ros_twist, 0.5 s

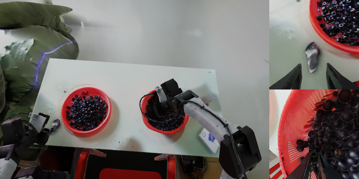R 336 -105 78, 1 44 -90, 36 -84 -41, 14. L 222 406 81, 58 -11 -81, -25 -97 -5, 43. Camera 58 -12 909, 43 2 -90, 7 -100 1

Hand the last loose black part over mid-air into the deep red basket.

right_twist: {linear: {x: -0.001, y: 0.000, z: -0.001}, angular: {x: 0.00, y: 0.01, z: 0.01}}
right_gripper: {position: 0.000}
left_twist: {linear: {x: 0.004, y: 0.008, z: -0.020}, angular: {x: 0.04, y: 0.00, z: 0.03}}
left_gripper: {position: 0.044}
